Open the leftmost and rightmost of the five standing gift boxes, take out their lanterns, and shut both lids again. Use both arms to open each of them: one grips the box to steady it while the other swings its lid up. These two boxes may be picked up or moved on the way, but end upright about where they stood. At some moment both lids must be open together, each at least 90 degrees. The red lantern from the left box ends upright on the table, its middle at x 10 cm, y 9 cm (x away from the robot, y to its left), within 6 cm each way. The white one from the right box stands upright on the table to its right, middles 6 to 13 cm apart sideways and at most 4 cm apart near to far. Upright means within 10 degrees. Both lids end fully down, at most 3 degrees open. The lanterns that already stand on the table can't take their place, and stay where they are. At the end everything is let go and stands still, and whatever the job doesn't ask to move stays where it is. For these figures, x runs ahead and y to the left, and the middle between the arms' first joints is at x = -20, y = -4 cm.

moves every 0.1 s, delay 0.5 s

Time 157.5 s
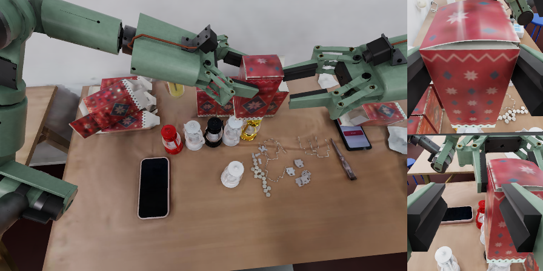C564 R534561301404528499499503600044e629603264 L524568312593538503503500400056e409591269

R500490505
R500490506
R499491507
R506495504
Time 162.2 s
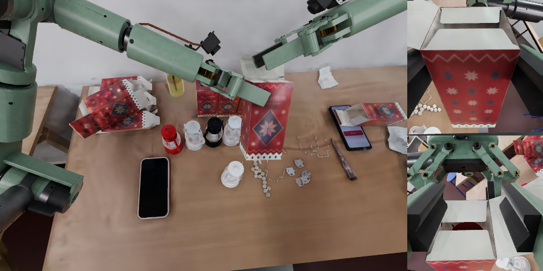C564 R524558310411531467499572569044e614584283 L525566299592531476505429430056e413590272

R499506488471498502500 L500493490472498501490
R500505489475498502500 L500494492475498501490
R500503492483498501500 L500496495483499501490
R499502495490499501500 L500498496490499500490
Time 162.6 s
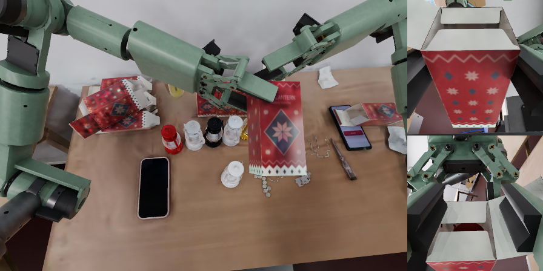C564 R524561306411506454496598520044e610590276 L525561292592515465508402480056e415594268

R500501497495500501500 L500498498496499500490
R500500499
hold
hold
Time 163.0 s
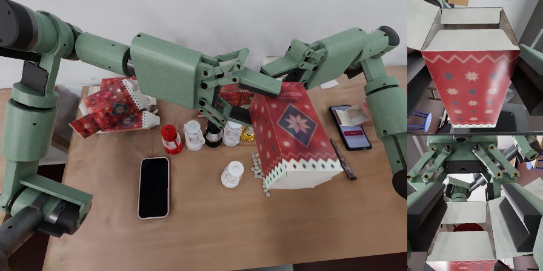C564 R524564301413488453496598482044e606595268 L525559289593502464509402517056e415598263

hold
hold
R501499499498500500500 L500500500497500500490
R501498498496500500500 L500499499495500500490
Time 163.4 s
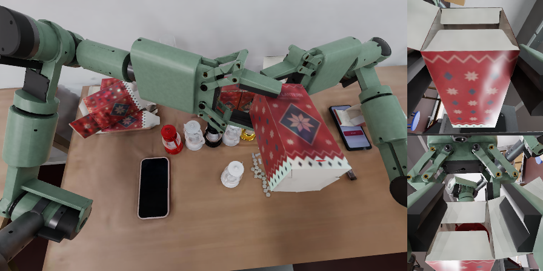C564 R523564300413485454495597478044e605597266 L526558288594501465508402520056e415600261

R501499496493499500500 L500498498493500500490
R502499495490499501500 L500498497490499501490
R501500494488499501500 L501497497488498501490
R500502494487499501500e503510487 L501497497488499500490
R499503494488499501500e504510487 L500497496487499500490
R499503493488498500500 L500497497487499501490
R500502494487498500500 L500498497488499500490
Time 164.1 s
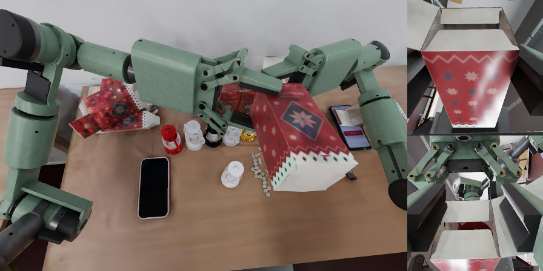C564 R524563299413481454496595470044e605598264 L526557288594498465508405529056e415600260

R500502494487499501500 L500497497487498500490
R500502495489499500500 L500498498488498500490
R500502495490499500500e507509487 L500499498491499500490
R500501496493500500500e510508490 L500499499494500500490
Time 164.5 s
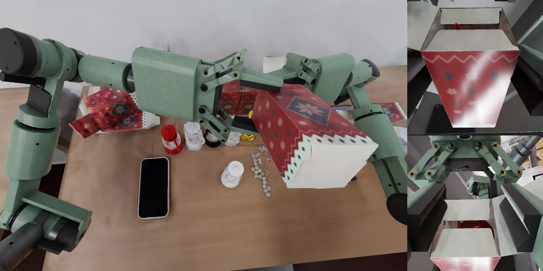C564 R524563297414473457496588452044e605602258 L526556286595492468508412547056e414603255

R500502497496500500500 L500499499496500500490
hold
hold
hold
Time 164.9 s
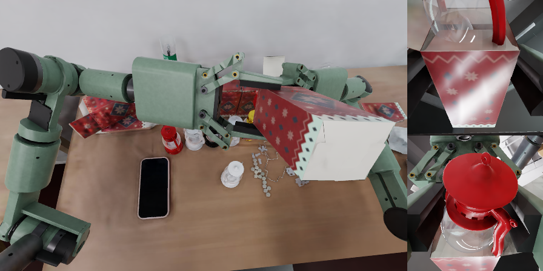C564 R523564294415464462497576435044e604605252 L526555285595485473506423564056e413606251

hold
R500500500500500500495
R500500500500500500495
R500500500500500500495
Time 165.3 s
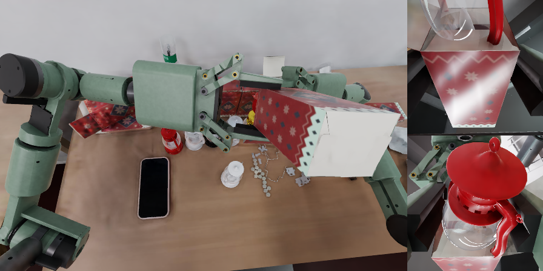C564 R524564293414463464497574432044e606607249 L526554285595484474506426567056e413607249

R500500500500500500506
hold
hold
hold
hold
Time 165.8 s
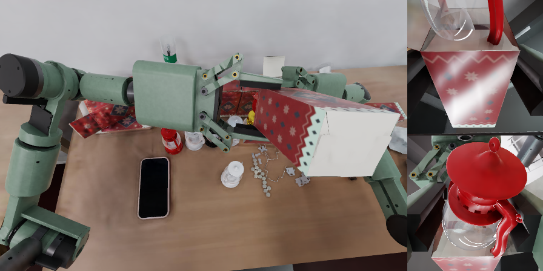C564 R524564293414463464497574432044e606607250 L526554285595484474506426567056e413607250

hold
R500500503506500500500 L500502500506500500490
R500501507511501500500 L500503500511501500490
R500501515522502499500 L500506501522502499490
R500500522533503499500 L499510502533503499490
R501496525537503498500 L499511503536504499490
R502491525538503497500 L499511504538504499490
R502487523538504498500 L499511506538503499490
R502483521538503498500 L499511507538502499490
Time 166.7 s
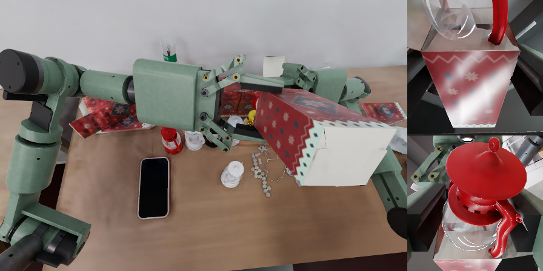C564 R523565296414470458496585448044e608603258 L526556284595489469507414551056e414605253

R501478517538503497500 L499512508538502499490e505492511
R501475513538503497500 L499512509537502498490e505494508
R504479505534505495500 L489511511535501499490
R507481498531507493500 L479510512533501500490
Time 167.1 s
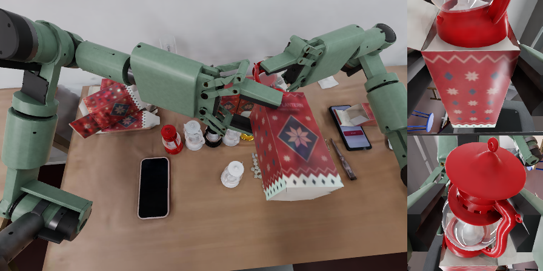C564 R524562307412496453494600503044e612591276 L526561286593509464508400495056e415599262

R509488490527511490500 L464510516529500500490
R510495485522515488500 L453509517526499500490
R495514479521515488500 L453506529524498500490
R480530476521515488500 L458503540523498500490
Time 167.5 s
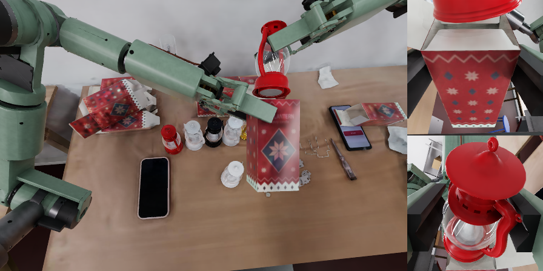C564 R525552312410524464499582557043e617581285 L524566290592527472506419441056e413596266

R465544472520515488500 L462499550522498500490e485491504
R455554470519514488500 L465497556522498500490e490489509
R452557468520514488500e458528465 L467498556521499500490
R452557469520515488500e452525461 L468498555520499499490
